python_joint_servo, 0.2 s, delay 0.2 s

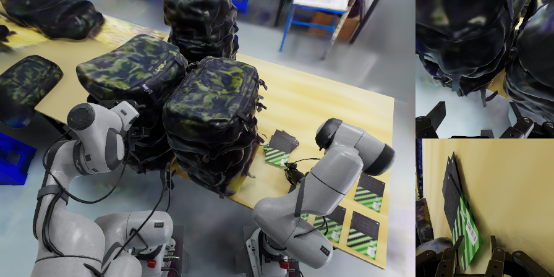R joints -39 48 -3 -134 124 122 -91, 432 -452 31, 79 20 -58, -56 -13 -82, 40. L joints 4 -63 6 -162 1 125 7, 345 298 520, 44 -3 -90, 0 -100 3, 88. Camera -126 1 1250, 53 1 -85, 1 -100 -1
right.servo_j([-0.685, 0.845, -0.059, -2.337, 2.173, 2.123, -1.587])
right.gripper.move(0.040)
left.servo_j([0.072, -1.093, 0.112, -2.834, 0.009, 2.183, 0.119])
left.gripper.move(0.088)

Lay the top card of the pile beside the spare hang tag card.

right.servo_j([-0.680, 0.849, -0.066, -2.334, 2.168, 2.118, -1.583])
